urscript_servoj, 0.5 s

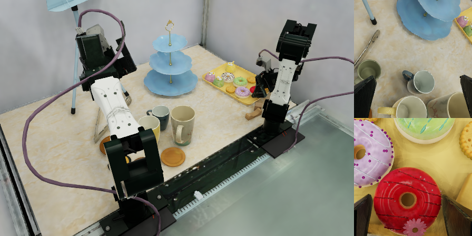R joints -64 83 31 -23 -55 -72, 205 -459 25, 79 21 -57, 26 -97 0, 73. L joints -12 57 63 -25 28 -16, 295 160 320, 73 -62 -29, -50 -77 40, 89. Camera -439 467 797, 61 -44 -66, -59 -81 0
servoj([-1.1212, 1.4486, 0.5366, -0.4048, -0.9524, -1.2603]) # right
rq_move(48) # right
servoj([-0.2039, 0.9888, 1.1012, -0.4445, 0.4801, -0.2767]) # left
rq_move(1) # left

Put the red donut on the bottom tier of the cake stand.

servoj([-1.1212, 1.4500, 0.5366, -0.4048, -0.9524, -1.2603]) # right
rq_move(110) # right
